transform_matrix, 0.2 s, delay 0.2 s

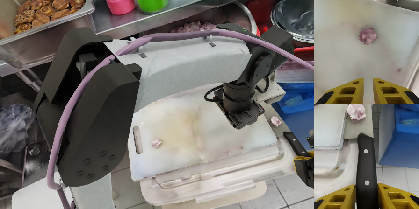R 311 -135 14, 54 47 -70, 65 -76 0, 23. L 331 33 73, 10 -8 -99, -65 -76 -1, 10. Camera 51 26 561, 43 35 -83, 41 -90 -17
right matrix: 0.526 0.654 0.543 0.311 0.459 -0.756 0.466 -0.135 0.716 0.004 -0.698 0.014; gripper: 0.023
left matrix: 0.750 -0.654 0.100 0.331 -0.650 -0.756 -0.076 0.033 0.126 -0.008 -0.992 0.073; gripper: 0.010

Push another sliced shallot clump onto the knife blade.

right gripper: 0.000
left matrix: 0.768 -0.639 0.055 0.333 -0.636 -0.770 -0.052 0.031 0.076 0.004 -0.997 0.052
